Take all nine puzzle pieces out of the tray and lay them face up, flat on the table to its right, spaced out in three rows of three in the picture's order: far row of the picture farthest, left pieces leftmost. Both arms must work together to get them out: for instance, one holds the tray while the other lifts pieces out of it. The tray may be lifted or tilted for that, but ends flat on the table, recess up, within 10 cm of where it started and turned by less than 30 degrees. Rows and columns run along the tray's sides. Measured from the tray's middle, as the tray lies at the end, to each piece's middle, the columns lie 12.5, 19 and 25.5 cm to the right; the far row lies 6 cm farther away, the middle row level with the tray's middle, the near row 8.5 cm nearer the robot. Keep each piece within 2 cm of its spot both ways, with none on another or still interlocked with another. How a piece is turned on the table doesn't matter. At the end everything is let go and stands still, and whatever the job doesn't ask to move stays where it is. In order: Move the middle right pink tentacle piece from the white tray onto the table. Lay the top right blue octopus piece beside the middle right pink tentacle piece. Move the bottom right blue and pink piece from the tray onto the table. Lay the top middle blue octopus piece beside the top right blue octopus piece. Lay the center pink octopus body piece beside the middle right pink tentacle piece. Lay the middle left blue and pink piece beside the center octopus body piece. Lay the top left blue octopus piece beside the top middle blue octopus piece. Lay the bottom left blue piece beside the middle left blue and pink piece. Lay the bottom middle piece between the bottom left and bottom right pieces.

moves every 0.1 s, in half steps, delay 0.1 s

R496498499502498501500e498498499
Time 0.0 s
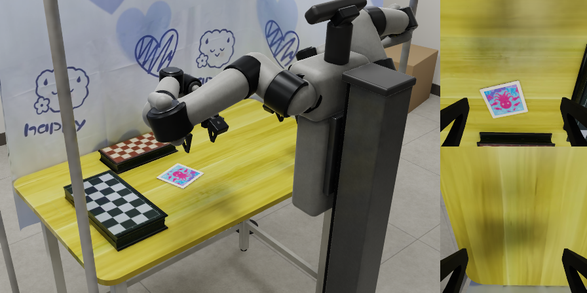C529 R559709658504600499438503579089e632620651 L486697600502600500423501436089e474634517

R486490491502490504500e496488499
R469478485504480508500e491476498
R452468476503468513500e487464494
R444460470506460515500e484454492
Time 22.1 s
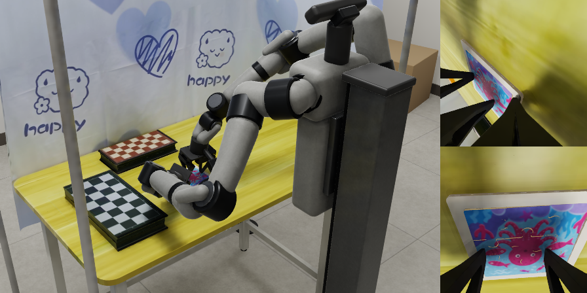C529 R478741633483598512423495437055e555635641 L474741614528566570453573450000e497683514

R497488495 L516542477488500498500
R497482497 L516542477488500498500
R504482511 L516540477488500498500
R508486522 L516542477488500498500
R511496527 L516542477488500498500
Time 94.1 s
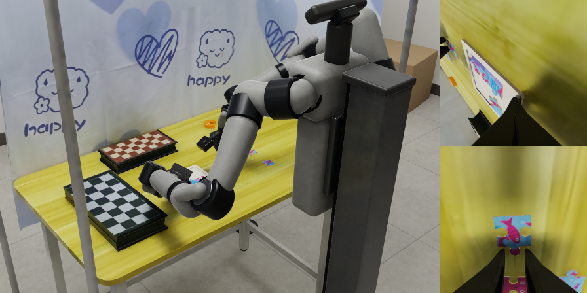C529 R505742654500600499436501577019e575644653 L474741614528566570453573450000e496682514

L513540475488500498500
L514540473488500498500
R494484495500488500500 L513540475488500498500
R485466490500476500500 L513540475488500498500
R471466482500454500500 L513540475488500498500
R461474478502438501500 L513542475488500498500
R462488471500430500500 L513540475488500498500
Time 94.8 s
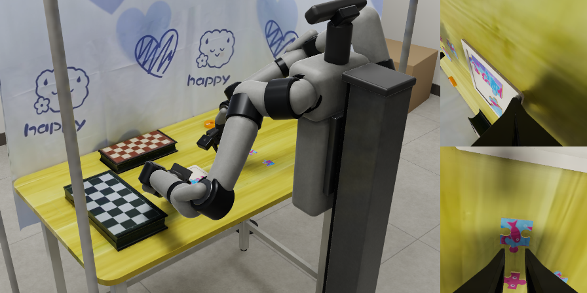C529 R502738652501600499421501561019e574639653 L474741614528566570453573450000e496682514

R465494476500430500500 L513540475488500498500
R467494483502432501500 L513540475488500498500
R470496483502432501500 L513542475488500498500
R471496479501432498500 L513540475488500498500
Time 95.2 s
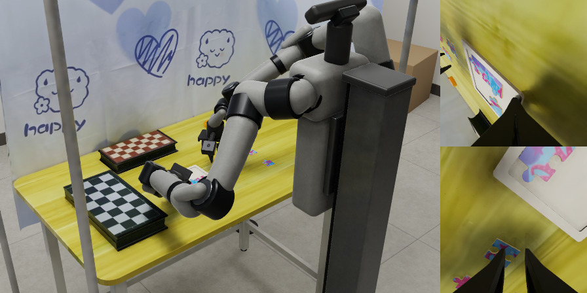C529 R495737646500600499401500516019e569635651 L474741614528566570453573450000e496682514

R472496480501432498500 L513540475488500498500
R468496479501432498500 L513540475488500498500
R467498478500432500500 L513540475488500498500
R462498471502432501500 L513540475488500498500
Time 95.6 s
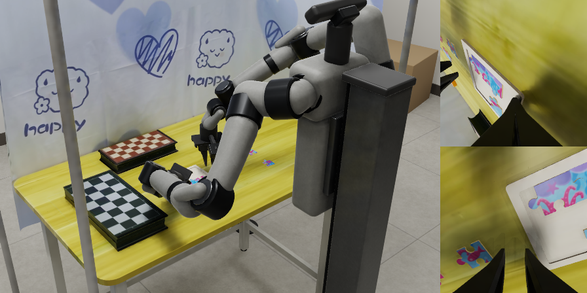C529 R490737642501600500406501467019e563635647 L474741614528566570453573450000e496682514

R455496463499432502500 L513540475488500498500
R435500444499452502500 L513540475488500498500
R417502431499472502500 L513540475488500498500
R434516433497486500500 L513540475488500498500
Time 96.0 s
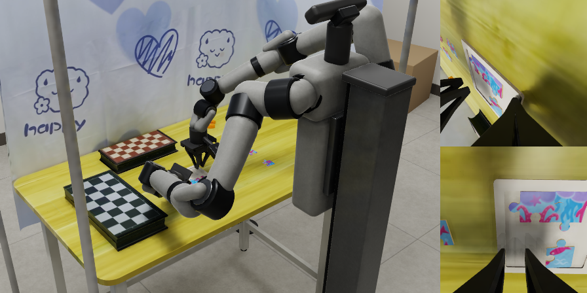C529 R481737637500600501425501434019e553638640 L474741614528566570453573450000e496682514

R461526450497494500500 L513540475488500498500
R489526478 L513542475488500498500
R503516500 L513540475488500498500
R503506500 L513540475488500498500
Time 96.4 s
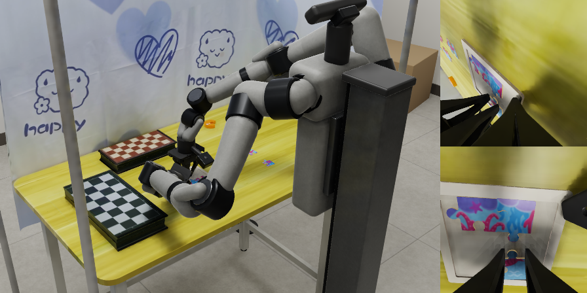C529 R474741629500600501428501431019e546642631 L474741614528566570453573450000e496682514

L513540475488500498500
R501504498 L513540475488500498500
R501506498 L513540475488500498500
R503506500 L513540475488500498500
L513540475487500500500
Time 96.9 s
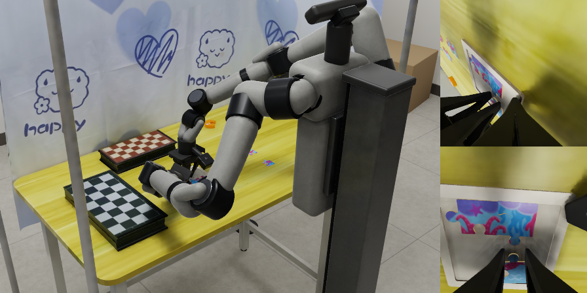C529 R474742629500600501428500431019e546643631 L474741614528566570454573450000e496682514

L513540475488500498500
L512540473488500498500
L513540475488500498500
L513540475488500498500
L512540473487500500500
L513540475487500500500
R500500500498500499481 L513540475488500498500
R498500499498500499481 L513540475488500498500
R500502497500500500491 L514542473488500498500
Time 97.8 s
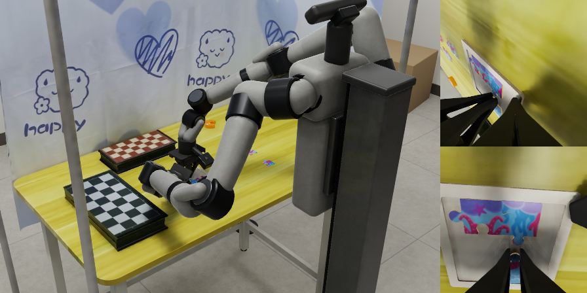C529 R474742630500600500428501431008e546643631 L474741614528566570453573450000e496682514

R500500497500500500493 L513540475488500498500
R500500497500500500493 L513540475488500498500
R500500497500500500493 L513540475488500498500
L513540475488500498500
L513540475488500498500
R500496497 L513542475488500498500
R500492497 L513540475488500498500
R500480497 L513540475488500498500
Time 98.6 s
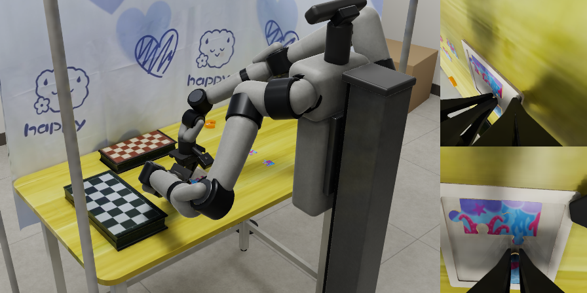C529 R474742629500600500428500431007e546643631 L474741614528566570453573450000e496682514

R499470507 L513540475488500498500
R500476518 L513540475487500500500
R501490521 L514540473488500498500
R501498514 L513540475488500498500
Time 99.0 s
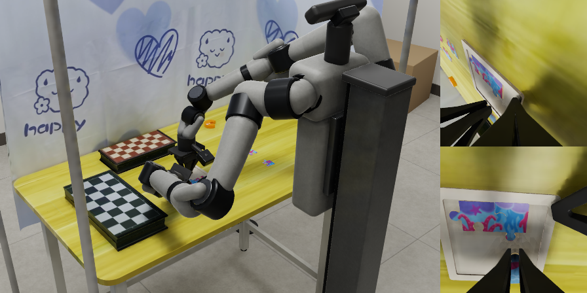C529 R474738628500600499428499431007e547641632 L474741614528566570453573450000e496682514

R501498511 L513540475488500498500
R501498511 L514542473488500498500
R501498511 L514540473488500498500
R500498510 L513540475488500498500
R499498507 L513540475488500498500
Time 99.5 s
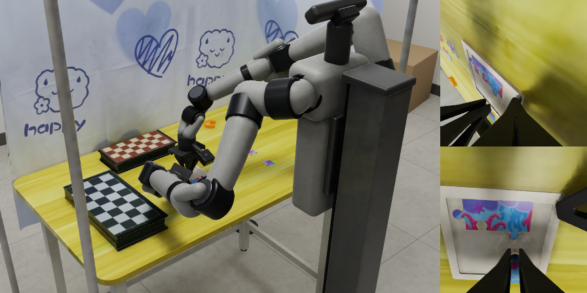C529 R474739629500600499428500431007e547640633 L474741614528566570453573450000e496682514

L513540475488500498500
L513540475487500500500
L514542473488500498500
L513540475488500498500
R523492532 L513540475488500498500
R546486564 L513540475488500498500
R570490604500506500493 L512540473487500500500
R583498620500510500493 L513540475488500498500
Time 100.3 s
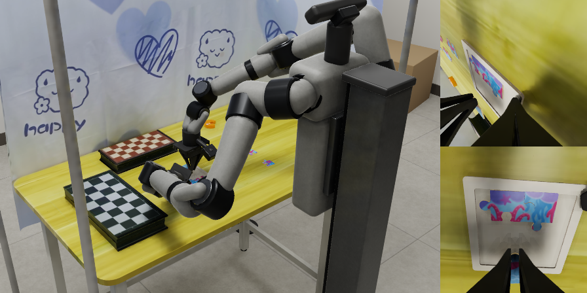C529 R479737637500600500427500431007e551638637 L474741614528566570453573450000e496682514

R584510613498510499493 L513540475488500498500
R577516602498508499493 L513542475488500498500
R545526558 L513542475488500498500
R521534522 L513540475488500498500
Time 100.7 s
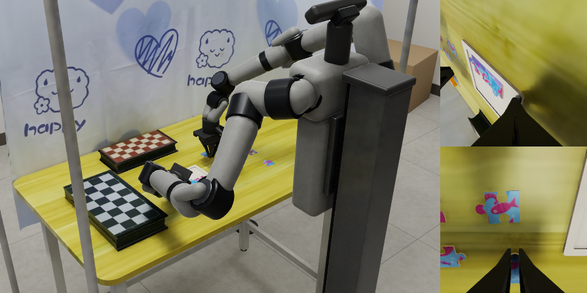C529 R493738658500600501423501436007e559636645 L474741614528566570453573450000e496682514

R505528494 L512540473487498500500
R495512481 L513540475487500500500
R493500486 L513540475488500498500
R496500492 L512540473488500498500
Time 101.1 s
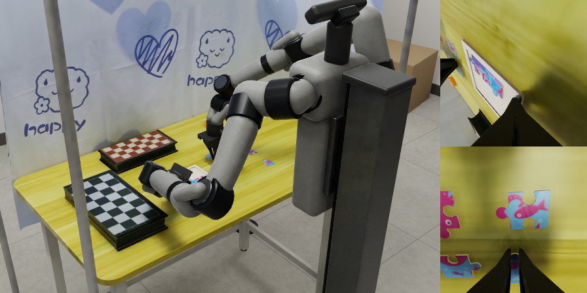C529 R496742660501600501423502436007e560638645 L474741614528566570454573450000e496682514

R496502492 L513540475490500500500
R496502492 L513540475488500498500
R498500496 L513540475488500498500
L513540475487500500500
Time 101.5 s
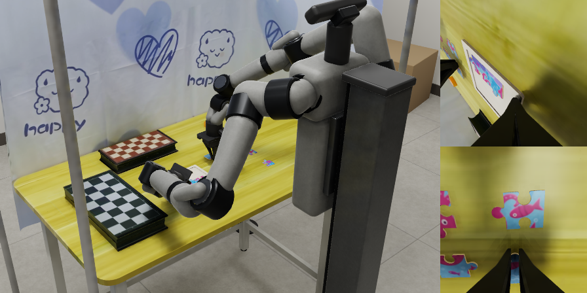C529 R495742659500600501423501436007e559638645 L474741614528566570453573450000e496682514

L513542475488500498500
L513542475488500498500
R501502498500500500514 L513540475488500498500
R501500498500500500513 L512540473487500500500
R500500500500500500511 L513540475487500500500
L513540475488500498500
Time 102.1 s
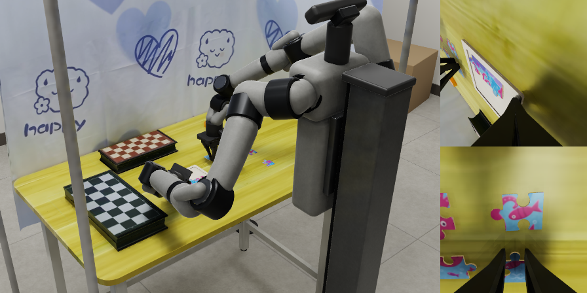C529 R495742659500600500423500436018e559638645 L474741614528566570453573450000e496682514

L513540475488500498500
L513540475488500498500
R496484492 L512542473487500500500
R491468485 L513540475488500498500
R467466455 L513540475488500498500
R449478432 L514542473487500500500
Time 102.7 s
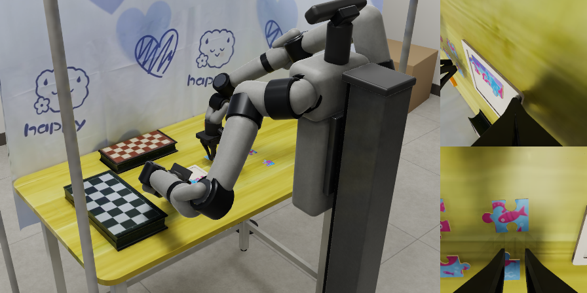C529 R494739656500600499423500436019e559637645 L474741614528566570453573450000e496682514

R439492404 L513542472487500500500
R432496387 L513540475488500498500
R435502393 L512540473488500498500
R441508402 L513540475488500498500
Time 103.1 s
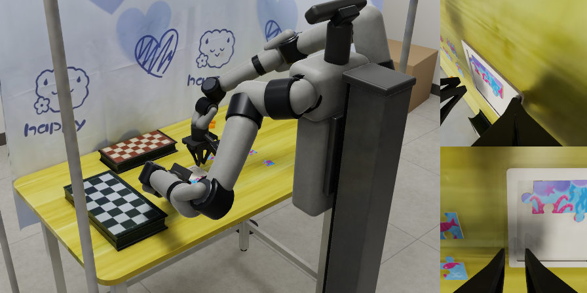C529 R483737639501600501424501435019e554637640 L474741614528566570453573450000e496682514

R458516432 L513540475488500498500
R478526464 L513540475488500498500
R497522495 L513540475488500498500
R504514508 L513540475488500498500
